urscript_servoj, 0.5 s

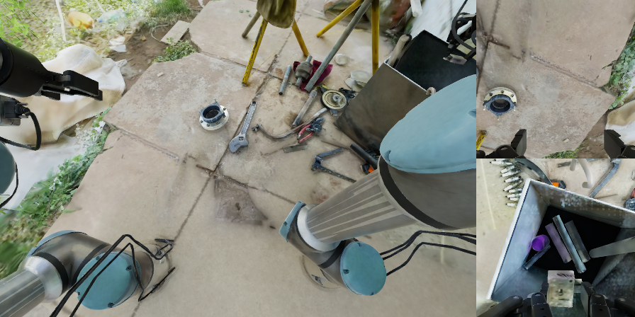R joints 49 -82 74 -93 -96 -9, 516 -619 397, 8 -20 -98, 55 83 -12, 41. L joints 70 -125 112 -103 -82 -16, 381 346 399, 44 -2 -90, 3 100 0, 88. Camera 64 11 736, 41 -4 -91, -4 -100 2
servoj([0.8479, -1.4334, 1.2948, -1.6292, -1.6699, -0.1558]) # right
rq_move(135) # right
servoj([1.2194, -2.1743, 1.9556, -1.7896, -1.4358, -0.2838]) # left
rq_move(0) # left

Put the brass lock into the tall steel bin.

servoj([0.8608, -1.3274, 1.5910, -2.0289, -1.6720, -0.1433]) # right
rq_move(252) # right
servoj([0.9611, -1.8957, 1.9770, -1.9117, -1.4298, -0.4368]) # left
rq_move(55) # left
